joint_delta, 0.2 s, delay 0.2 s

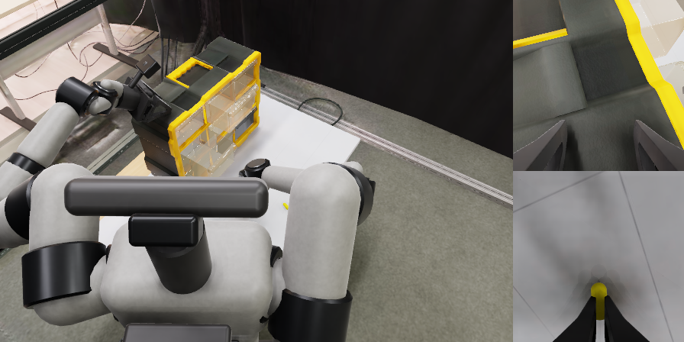R joints -39 19 -72 -70 -35 14 -59, 435 -47 18, 0 1 -100, 82 57 1, 5. L joints -20 49 -9 -120 30 51 -39, 545 166 326, 50 -58 -65, -77 -64 -2, 46. Camera -200 -82 1004, 62 1 -78, 2 -100 0

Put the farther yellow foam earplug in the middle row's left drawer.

R455542477419535535475501 L507503493506498506500501
